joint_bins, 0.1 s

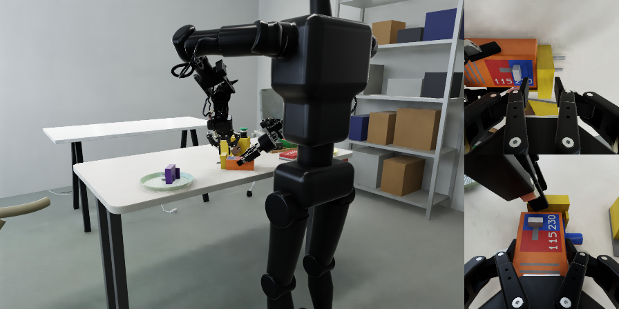R joints 33 1 4 79 -128 8 -30, 303 97 31, 53 62 -58, 76 -65 0, 69. L joints -78 33 26 -102 -112 15 -24, 339 146 73, 30 -26 -92, 66 75 0, 37. Camera -728 878 369, 79 -57 -23, -59 -81 0

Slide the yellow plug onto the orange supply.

128 128 128 128 128 128 128 83 120 145 130 119 130 134 134 109
